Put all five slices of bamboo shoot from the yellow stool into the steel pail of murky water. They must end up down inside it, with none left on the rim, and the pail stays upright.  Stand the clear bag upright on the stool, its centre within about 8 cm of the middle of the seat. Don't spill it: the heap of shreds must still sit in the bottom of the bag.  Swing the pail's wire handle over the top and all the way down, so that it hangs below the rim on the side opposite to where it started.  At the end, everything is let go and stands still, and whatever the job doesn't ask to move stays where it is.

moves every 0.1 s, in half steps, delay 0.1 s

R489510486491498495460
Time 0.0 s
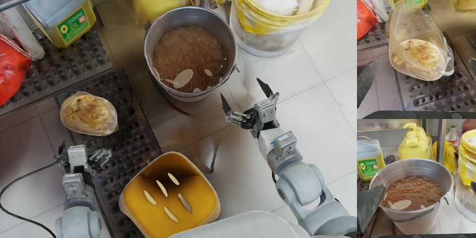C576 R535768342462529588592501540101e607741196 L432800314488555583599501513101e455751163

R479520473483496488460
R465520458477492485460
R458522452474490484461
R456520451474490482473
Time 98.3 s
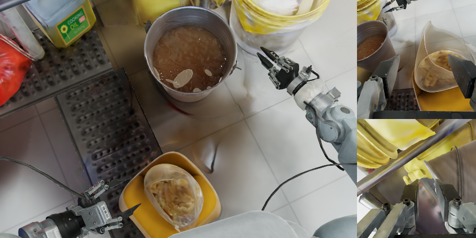C576 R556797377436513576468585458021e626738246 L474749271573551545540522411060e408706147

hold
hold
hold
hold
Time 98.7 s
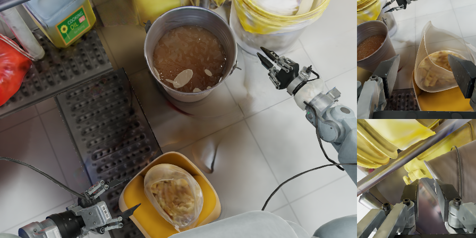C576 R556797377436513576468585458021e626738246 L474749271573551545540522411060e408706147

done
